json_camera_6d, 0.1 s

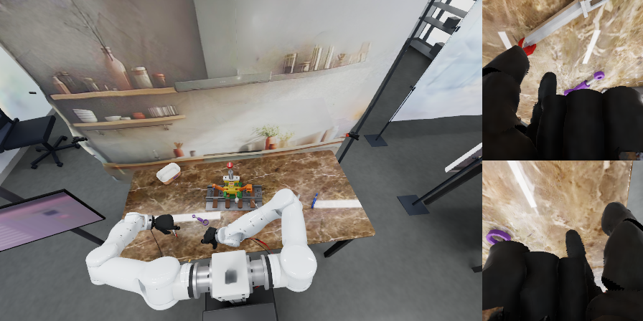R -168 484 1151, -16 90 40, 72 39 -58, 34, tips 4 -120 209, 13 -166 194, -24 -127 100, -12 -128 91, 9 -120 81. L -413 425 1204, 22 80 56, 81 -47 35, 26, tips -24 126 203, -13 154 193, -28 125 101, -16 123 93, 2 118 87. Camera 1262, -2 -62 -79
{"right": {"position": [-0.168, 0.484, 1.151], "rotation": [0.678, -0.191, 0.710, 0.717, 0.386, -0.580], "gripper": 0.034, "thumb": [0.004, -0.120, 0.209], "index": [0.013, -0.166, 0.194], "middle": [-0.024, -0.127, 0.100], "ring": [-0.012, -0.128, 0.091], "little": [0.009, -0.120, 0.081]}, "left": {"position": [-0.413, 0.425, 1.204], "rotation": [-0.545, -0.380, 0.747, 0.810, -0.469, 0.352], "gripper": 0.026, "thumb": [-0.024, 0.126, 0.203], "index": [-0.013, 0.154, 0.193], "middle": [-0.028, 0.125, 0.101], "ring": [-0.016, 0.123, 0.093], "little": [0.002, 0.118, 0.087]}}

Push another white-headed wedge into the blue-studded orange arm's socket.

{"right": {"position": [-0.148, 0.471, 1.166], "rotation": [0.623, -0.344, 0.703, 0.776, 0.389, -0.497], "gripper": 0.036, "thumb": [0.004, -0.120, 0.209], "index": [0.013, -0.166, 0.194], "middle": [-0.024, -0.127, 0.100], "ring": [-0.012, -0.128, 0.091], "little": [0.009, -0.120, 0.081]}, "left": {"position": [-0.413, 0.425, 1.204], "rotation": [-0.545, -0.380, 0.747, 0.810, -0.469, 0.353], "gripper": 0.029, "thumb": [-0.023, 0.127, 0.202], "index": [-0.013, 0.154, 0.193], "middle": [-0.028, 0.125, 0.101], "ring": [-0.016, 0.123, 0.093], "little": [0.002, 0.118, 0.087]}}
